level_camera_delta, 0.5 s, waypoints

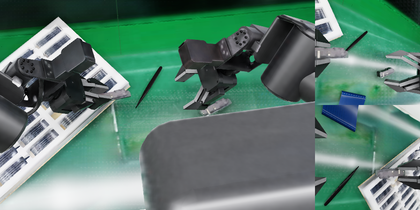R 62 794 329, -57 81 -14, -25 -1 97, 62. L -120 775 315, 61 77 19, 31 -2 -95, 19. Camera 881, 0 94 35, 100 0 0

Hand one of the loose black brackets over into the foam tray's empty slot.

R577525500503477489501 L425506496493459515481
